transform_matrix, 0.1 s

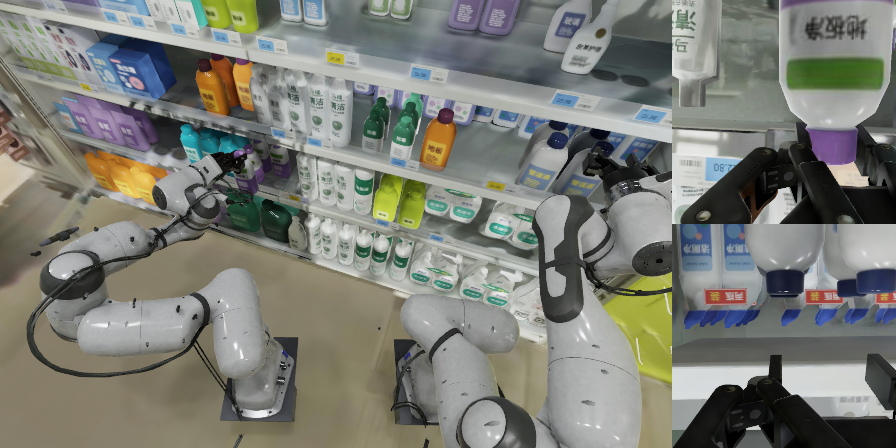R 306 -594 577, 93 -32 -21, 32 95 0, 65. L 615 373 286, 85 -43 -31, 44 90 -2, 36. Camera -315 10 1140, 60 2 -80, 2 -100 -1
right matrix: -0.194 0.323 0.926 0.306 0.070 0.946 -0.315 -0.594 -0.978 0.004 -0.207 0.577; gripper: 0.065
left matrix: -0.291 0.442 0.849 0.615 0.120 0.897 -0.426 0.373 -0.949 -0.023 -0.314 0.286; gripper: 0.036

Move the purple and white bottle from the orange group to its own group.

right matrix: -0.194 0.323 0.926 0.306 0.070 0.946 -0.315 -0.594 -0.978 0.004 -0.206 0.577; gripper: 0.066
left matrix: -0.240 0.450 0.860 0.619 0.121 0.893 -0.434 0.352 -0.963 0.000 -0.268 0.267; gripper: 0.000
